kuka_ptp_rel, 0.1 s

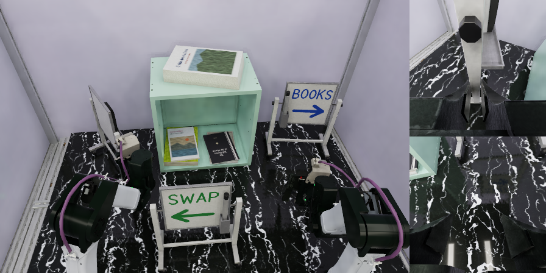R joints -7 91 20 51 -5 7, 379 -330 55, 94 -2 -34, -8 -98 -16, 87. L joints -21 111 54 47 -50 -7, 494 256 126, 87 48 -10, 48 -88 -1, 15. Camera -261 44 926, 73 -6 -68, -9 -100 0

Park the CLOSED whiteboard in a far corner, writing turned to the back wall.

L: PTP_REL {A1 -0.18, A2 1.11, A3 2.16, A4 -1.70, A5 -1.49, A6 -0.76}
L: GRIP(0.0)
